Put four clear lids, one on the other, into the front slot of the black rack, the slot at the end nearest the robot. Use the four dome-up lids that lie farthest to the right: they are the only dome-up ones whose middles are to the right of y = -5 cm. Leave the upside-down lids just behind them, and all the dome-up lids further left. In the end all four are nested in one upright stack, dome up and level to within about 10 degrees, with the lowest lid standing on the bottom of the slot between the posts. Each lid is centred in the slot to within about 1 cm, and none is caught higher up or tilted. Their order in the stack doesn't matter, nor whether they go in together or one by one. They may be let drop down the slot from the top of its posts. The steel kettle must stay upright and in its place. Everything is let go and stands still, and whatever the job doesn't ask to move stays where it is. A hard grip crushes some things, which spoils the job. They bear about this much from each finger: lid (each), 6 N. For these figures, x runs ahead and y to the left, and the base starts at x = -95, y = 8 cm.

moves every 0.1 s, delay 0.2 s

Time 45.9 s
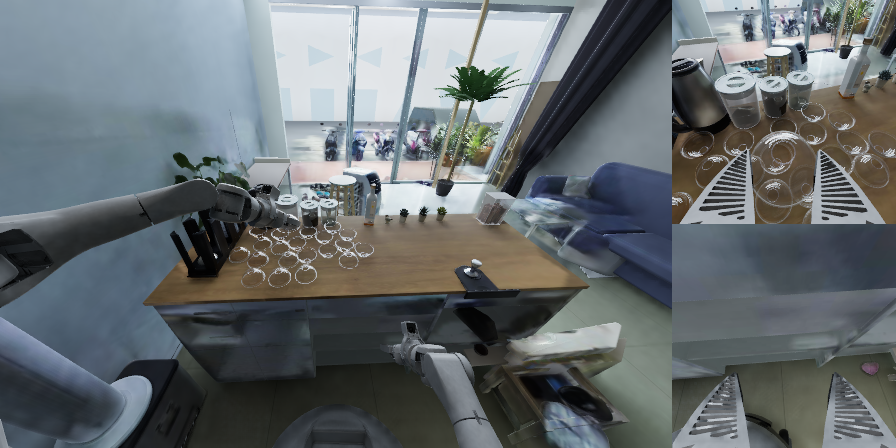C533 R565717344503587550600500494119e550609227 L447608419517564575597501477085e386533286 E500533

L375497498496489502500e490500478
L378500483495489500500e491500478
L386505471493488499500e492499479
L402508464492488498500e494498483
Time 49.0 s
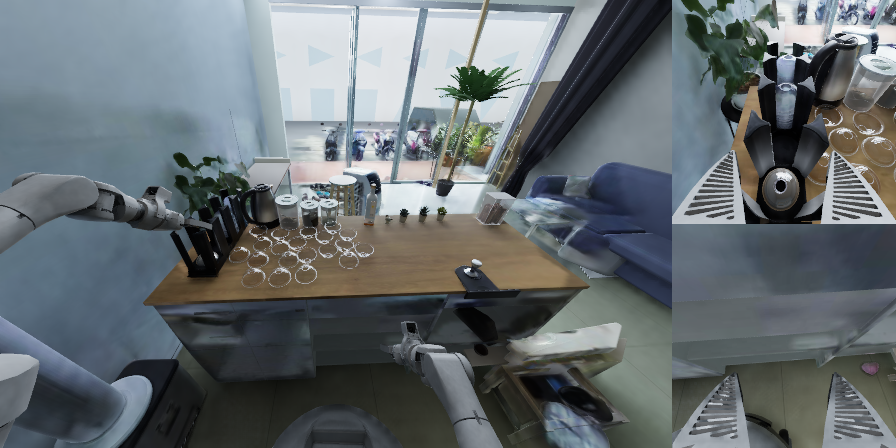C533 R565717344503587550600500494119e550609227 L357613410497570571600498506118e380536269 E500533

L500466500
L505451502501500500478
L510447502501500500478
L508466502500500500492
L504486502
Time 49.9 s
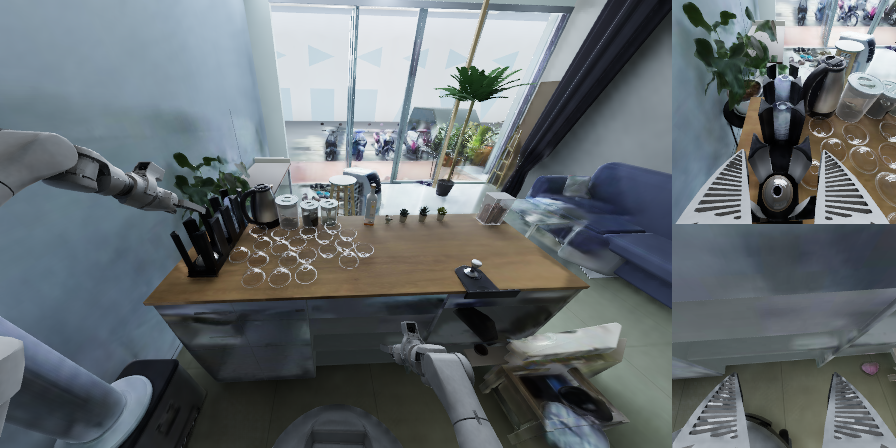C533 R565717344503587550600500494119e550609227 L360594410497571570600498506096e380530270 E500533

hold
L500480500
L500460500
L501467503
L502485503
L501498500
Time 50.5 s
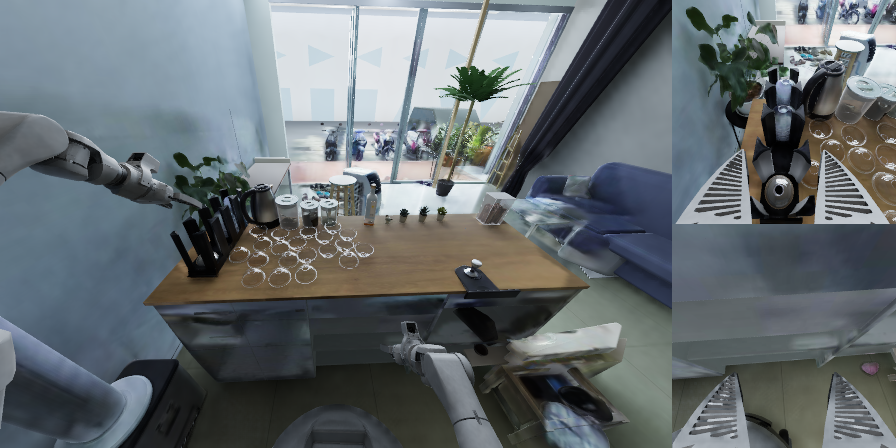C533 R565717344503587550600500494119e550609227 L359586410497571570600498507096e380528271 E500533

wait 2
L506503505501501500500e500501501
L523513516501504501500e502506509
L546527531501506503500e506512519
L574539544502509503500e511517530
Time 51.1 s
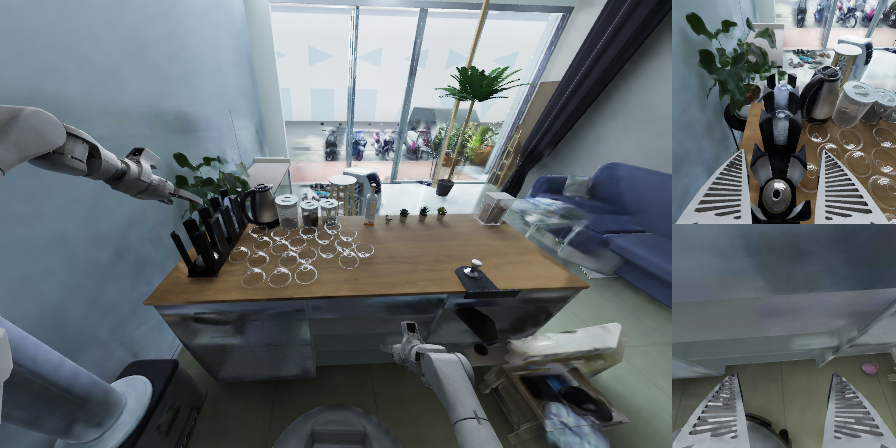C533 R565717344503587550600500494119e550609227 L362586411497571571600498505096e381529272 E500533

L601542551503512502500e516521536
L625545549504512501500e522523541
L646546541505512499500e528525543
L657544526505512497500e534525543
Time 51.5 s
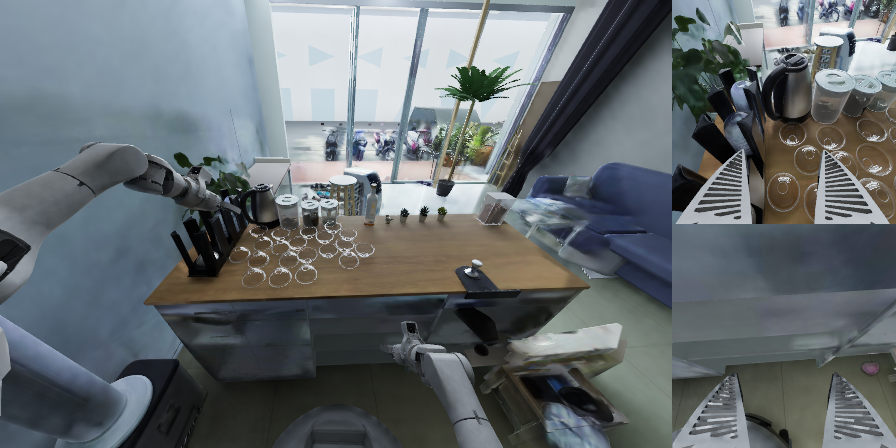C533 R565717344503587550600500494119e550609227 L393604427503570571600503493096e386535283 E500533

L598522512503508497500e522514525
L600520501502507497500e525513524
L624534487501506498500e536517531
L648541469500508496500e544520533
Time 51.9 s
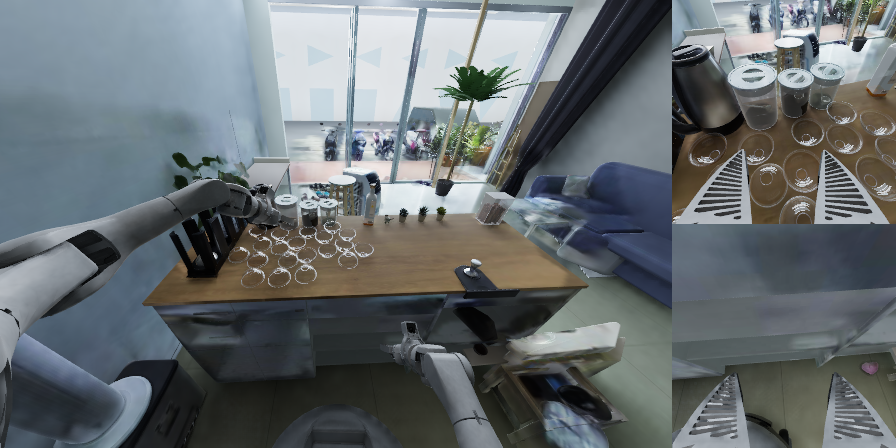C533 R565717344503587550600500494119e550609227 L443621434513567573598502480096e397544298 E500533

L629533460499506496500e543516527
L605529454498504498500e540513522
L581523455498503499500e535510516
L558516463498502499500e526506511
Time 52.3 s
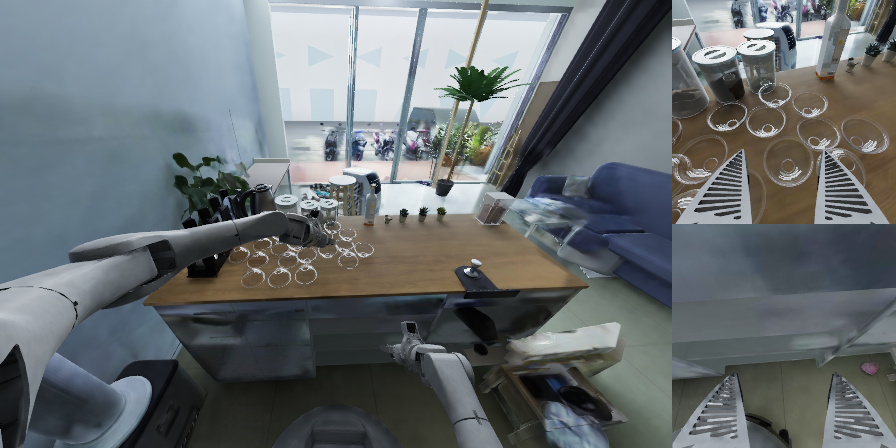C533 R565717344503587550600500494119e550609227 L492639419520569570596499473096e412550308 E500533

L533508478e516503506
L515501492e506501502
L504499499
hold
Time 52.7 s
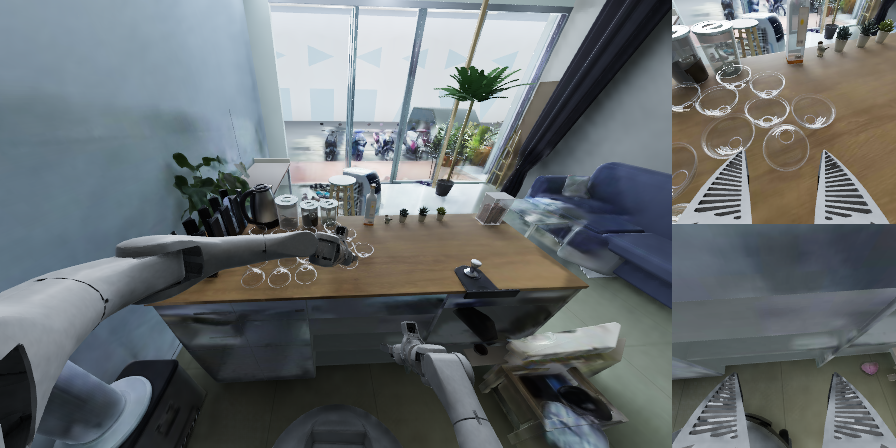C533 R565717344503587550600500494119e550609227 L511646406522570568596499471096e422553312 E500533

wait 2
L502503504e504500502
L505513512499500499500e513503504
L509524523e525507506
L510531527e534510507
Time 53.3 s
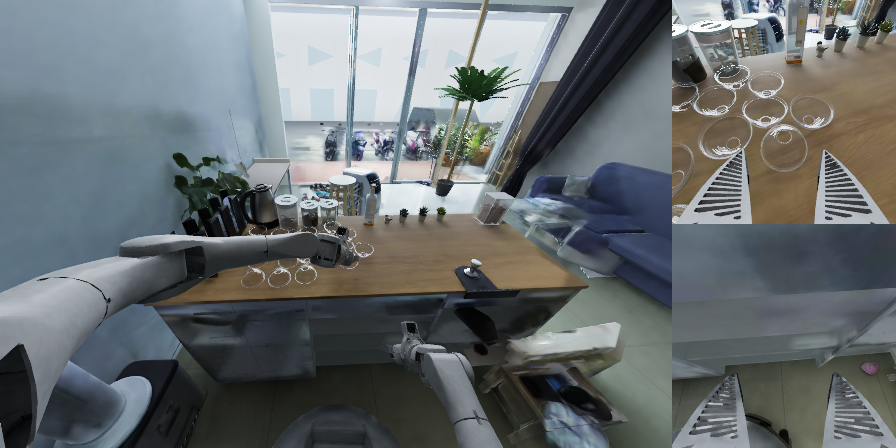C533 R565717344503587550600500494119e550609227 L512647407522570567596498471096e424554313 E500533

L511533524e536511506
L509527519e532509504
L506517511e522506502
L504507505e510503500
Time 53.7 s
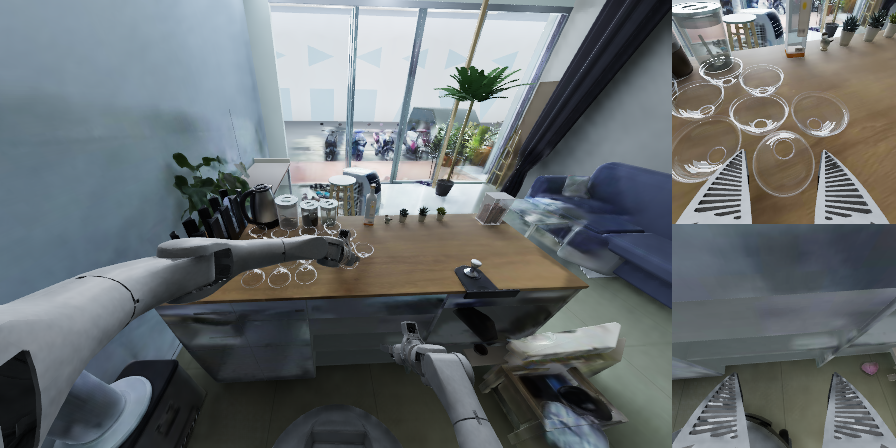C533 R565717344503587550600500494119e550609227 L515658417522571567596497471096e435556315 E500533

L502502501
hold
hold
hold
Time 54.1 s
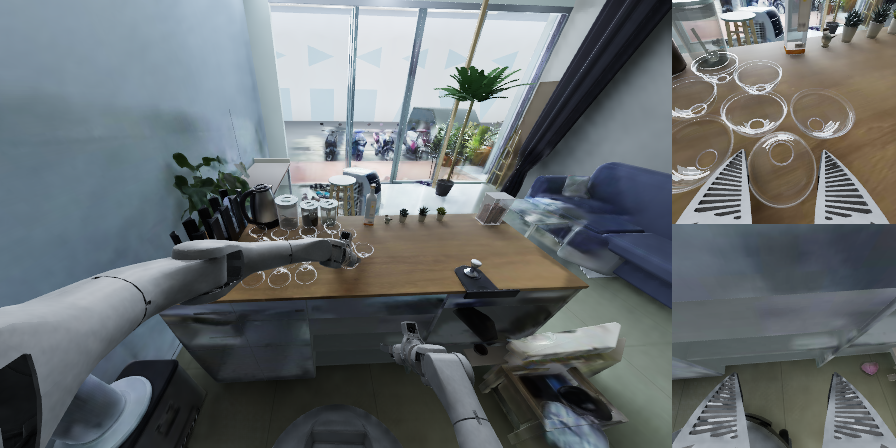C533 R565717344503587550600500494119e550609227 L517661419522571567596497471096e440558315 E500533

L500501500500500501489
L500501500500500501489
L499501500500500501495
hold
hold
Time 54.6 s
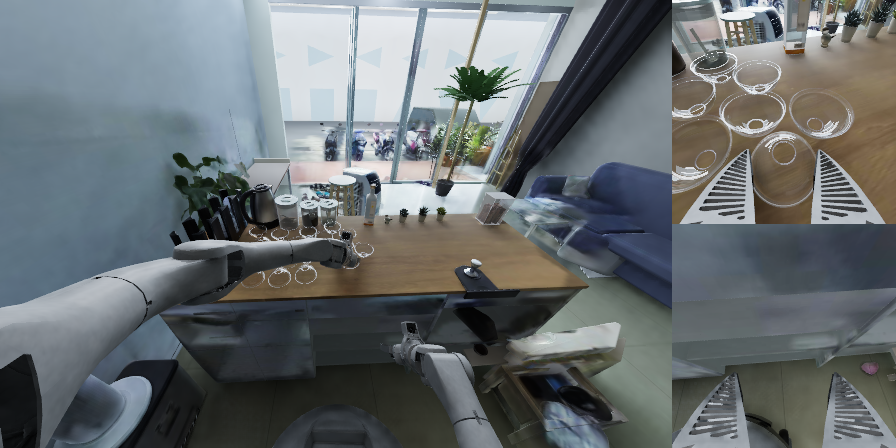C533 R565717344503587550600500494119e550609227 L517661419522571567596498471084e440558315 E500533

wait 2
L500501500
hold
L500502500
L500502500
L500500500
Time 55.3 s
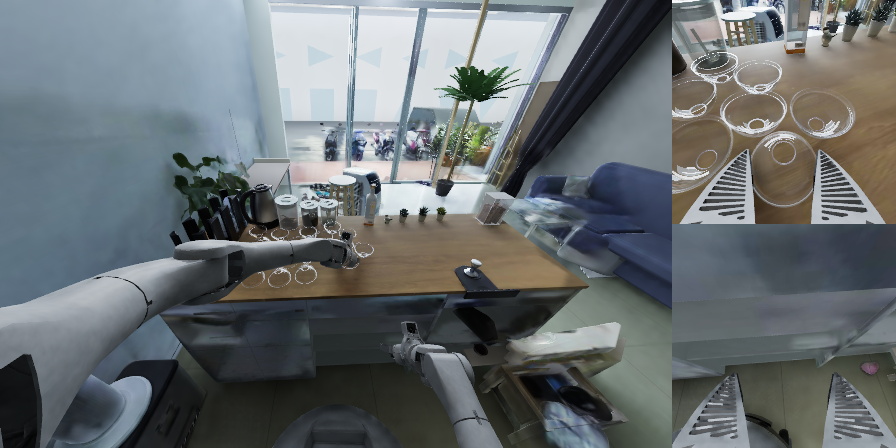C533 R565717344503587550600500494119e550609227 L517662419522571567596498471085e440558315 E500533

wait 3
L497489496
L494478491
L490464491
L489457490
